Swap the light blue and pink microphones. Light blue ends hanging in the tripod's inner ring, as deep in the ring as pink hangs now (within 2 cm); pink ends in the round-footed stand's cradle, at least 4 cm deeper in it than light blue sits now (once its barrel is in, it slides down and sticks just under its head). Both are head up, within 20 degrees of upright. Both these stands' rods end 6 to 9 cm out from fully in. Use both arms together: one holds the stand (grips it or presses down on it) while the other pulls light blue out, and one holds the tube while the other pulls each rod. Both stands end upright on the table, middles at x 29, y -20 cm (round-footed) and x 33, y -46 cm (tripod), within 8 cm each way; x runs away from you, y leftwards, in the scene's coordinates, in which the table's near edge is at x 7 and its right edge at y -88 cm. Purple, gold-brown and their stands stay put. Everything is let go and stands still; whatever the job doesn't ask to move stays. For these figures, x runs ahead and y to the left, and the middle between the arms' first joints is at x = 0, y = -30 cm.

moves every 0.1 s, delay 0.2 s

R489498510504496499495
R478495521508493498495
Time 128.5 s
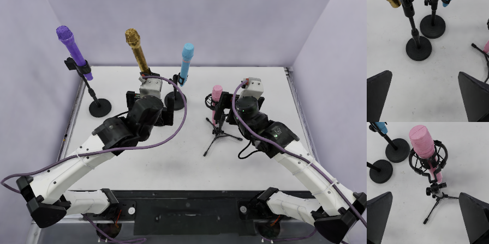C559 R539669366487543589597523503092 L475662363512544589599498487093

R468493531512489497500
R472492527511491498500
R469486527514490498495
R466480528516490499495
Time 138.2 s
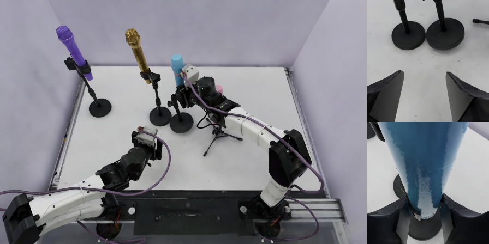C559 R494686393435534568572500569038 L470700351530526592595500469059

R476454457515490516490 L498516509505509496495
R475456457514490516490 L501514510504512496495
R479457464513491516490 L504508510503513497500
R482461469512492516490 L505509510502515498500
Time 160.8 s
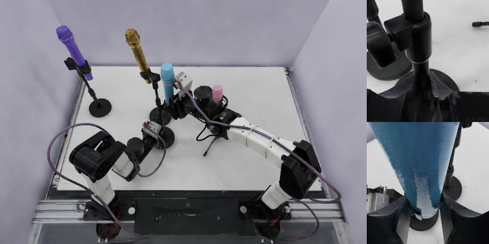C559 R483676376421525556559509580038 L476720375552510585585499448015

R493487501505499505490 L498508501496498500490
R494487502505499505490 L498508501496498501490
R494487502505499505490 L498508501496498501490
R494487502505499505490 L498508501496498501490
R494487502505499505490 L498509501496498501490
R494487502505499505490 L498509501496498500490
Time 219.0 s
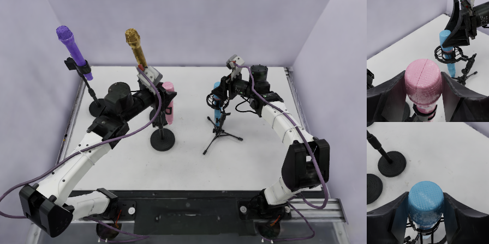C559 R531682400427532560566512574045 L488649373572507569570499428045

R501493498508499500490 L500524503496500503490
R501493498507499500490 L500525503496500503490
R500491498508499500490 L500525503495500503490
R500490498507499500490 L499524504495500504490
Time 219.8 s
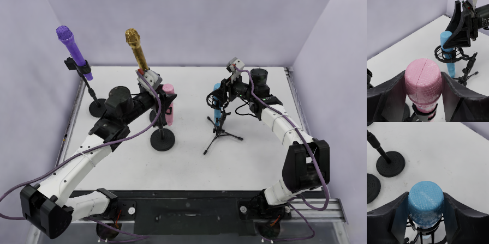C559 R532684399427530561566510575045 L488652373572505569570499428045

R500491499505499500490 L500522503494500504490
R500492499504499500522 L501518502495501504522
R499493499503499500522 L500513501496500503522
R499494499502500500522 L499509500497500502522
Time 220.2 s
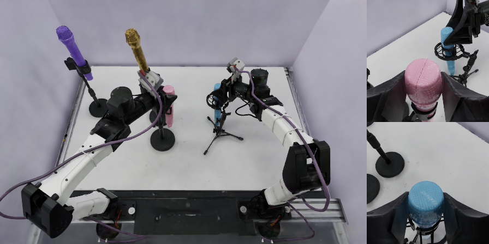C559 R532683399427529562566508575045 L488654374572507569569499428045

R499497499 L498501499
L498491499
R501503500 L499487500504500498500
R501503500 L499487500504500498500
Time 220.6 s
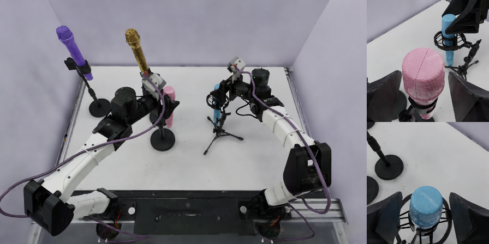C559 R532681399426526562566505575066 L488661374571515569570497428066

R500503500 L499487500504500498500
R500503500 L499488500504500498500
R500503500 L499488500504500498500
R501503500 L500490500503500499500
R500503500 L500492501
R500503500 L501495501
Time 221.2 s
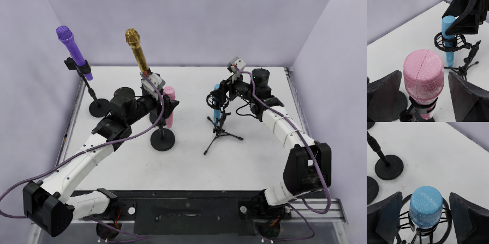C559 R532681399426526562566505575066 L488659374571513569570497428066

R500503500 L501495501
R501503500 L501495501
R501502501 L501496501
L501498501
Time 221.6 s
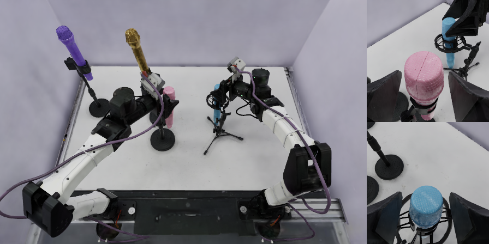C559 R532681399426526562566505575066 L488658374571512569570498428066

hold
L501502501
L501503501
L500503501
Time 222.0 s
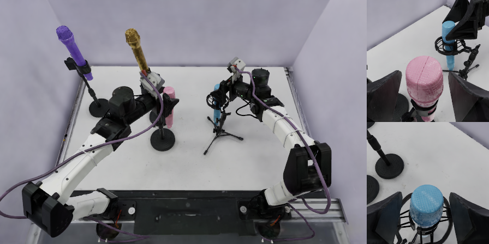C559 R532681399426527562566505575066 L488657374571511569570498428066

L500503500
L500502500
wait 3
R510496492 L489501489
R520493482 L479500479
R521491480 L477501476
R519488468502500501500 L476513469498499501500
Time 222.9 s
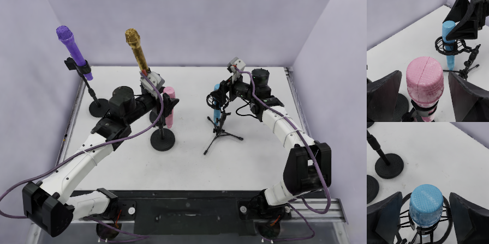C559 R534682399427528563567506574066 L486656373571510570570499429066

R513487459503500501500 L480528467495499502500
R503493454502503501500 L488551471492497504493
R497495456502507501500 L494561475491496504493
R494497464502510502500 L499560480492495504495
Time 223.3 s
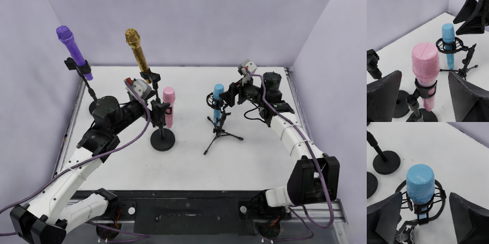C559 R541678391430526567570505571066 L479655364570506571571500429065

R492503470502512502495 L503557483495493502495
R496505475502514502495 L503551487498491500495
R498505479504516502500 L503550488499490499500
R500500487504513502500 L500533494500491498500
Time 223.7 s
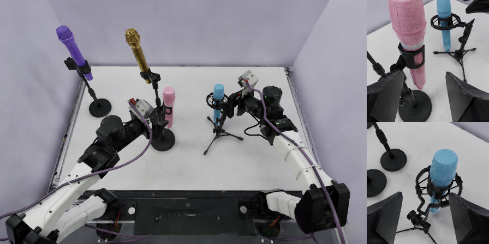C559 R538678380435525572575504566064 L480669357569512571572500430058

R503499489506513502500 L500530496501490497495
R505500490506514503500 L501530495501490496495
R505505486506516503500 L505540490501490496500
R503501489505512503500 L502533493499492497500
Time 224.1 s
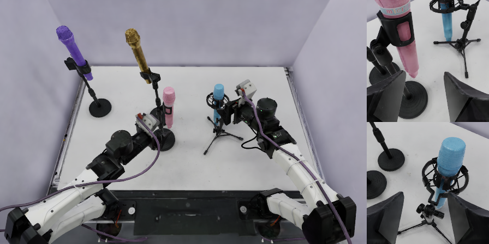C559 R537679375443524579582503558062 L482681353565513575575500434053

R507501489507515503500 L498517499500492497500
R511504488508519503500 L495503504501493496500
R512512483508520502493 L495501503501495496500
R514511484508520502493 L496505502499496498500
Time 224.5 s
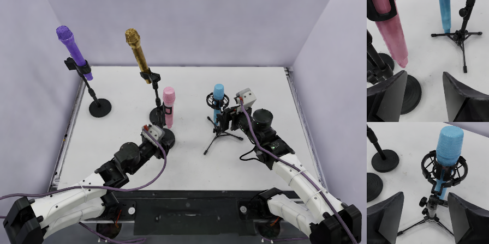C559 R537682370452521585587502549062 L484689350563513577578501437051

R517507491508520503495 L496509500498497499500
R516505495508518503500 L497510499498498500500
R514504496507515503500 L498508499
R512503496506512503500 L500504499
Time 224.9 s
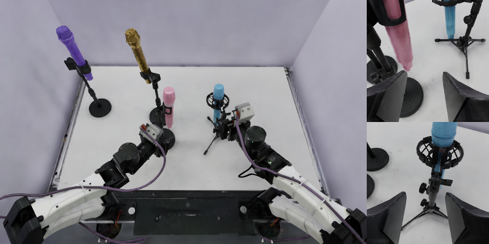C559 R539687365465518592593498536055 L483688351560510579580499440051

R510502496506510503500
R508502495506508503500 L501499499
R507503495505507503500
R507504494505507503500
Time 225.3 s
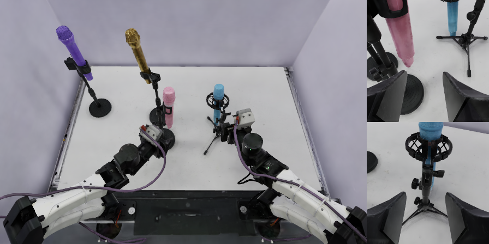C559 R541689363475514596597497526055 L482690351559511580581498441051

R506502496504506503500
R504500497504504503500
R503499499503503503500
R501499499503502503500
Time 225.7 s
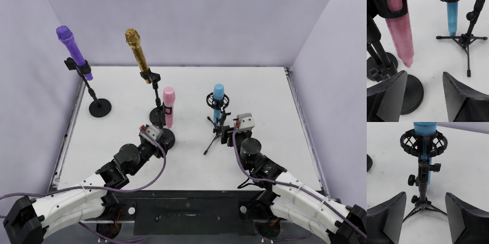C559 R543691362480512597598496521055 L482690351559511580581498441051

R500500498502501502500
R500501498
R500502498
hold
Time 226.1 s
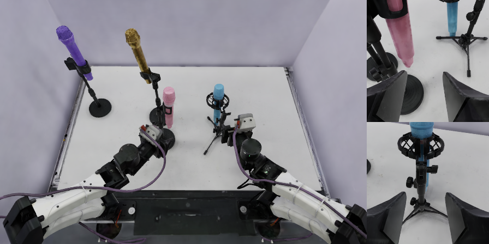C559 R543690362481510598598497519055 L482690351559511580581498441051

hold
hold
hold
hold
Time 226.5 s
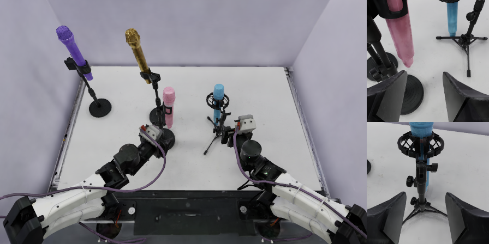C559 R543691362482509598598498519055 L482690351559511580581498441051

hold
L514505504500503500500
L528510508500506500500
L533512510500507499500
L540510511502510498500
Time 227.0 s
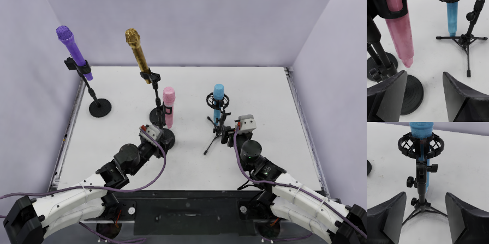C559 R543690362482509598598498519055 L483691352559511580580499440051

L543498511505512494500
L541486510508512491500
L544483512509513489494
L547482513510514488494
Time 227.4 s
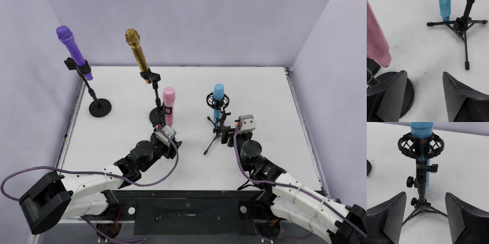C559 R543690362482509598598498519055 L494705355565521573575499434051

L543481513510513489495
L544486513510515489500
L543487513510516488500
L538486514510514489500
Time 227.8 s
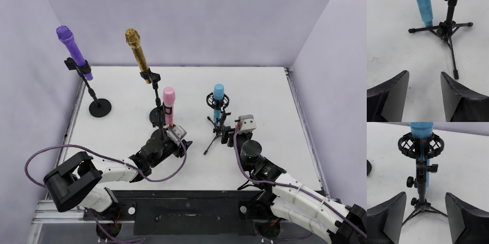C559 R543690362482509598598498519055 L504709357573518566567497426046

L534491516510514489500
L530490516510513489500
L529490517510513488500
L521488513509510490500
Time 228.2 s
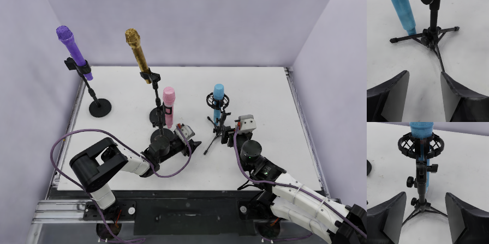C559 R543690362482509598598498519055 L515714361583512555556495417045

L517486511509509491493
L513485511508508491493
L513488513507507492495
L510494513506506493500
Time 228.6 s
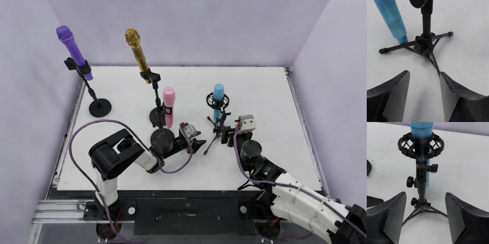C559 R543690362482509598598498519055 L520716363588505548548495412039

L508494510505505494500
L508493510505505494500
L507492510505504494500
L507492511504504494500
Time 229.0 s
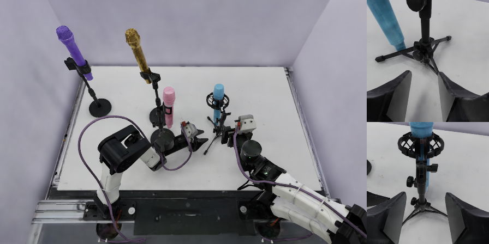C559 R543690362482509598598498519055 L522718365590503544544496410039

L506493510504503495500
L504493508503502496500
L503491507503501496500
L502491506503501496500
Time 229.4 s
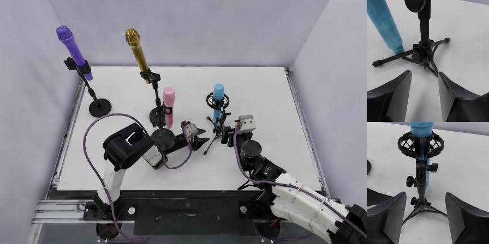C559 R543691362482509598598498519055 L524719366591500540540496409039

L501491507502500497500
L501492507502500497500
L501492508502500497500
L501493507
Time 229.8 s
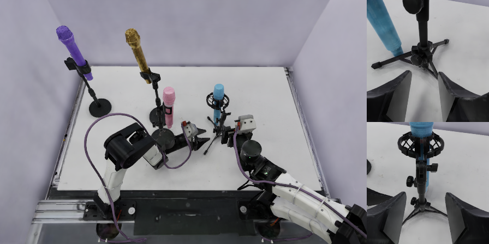C559 R543691362482509598598498519055 L524719366592499540540497408039

L500496504
hold
hold
hold
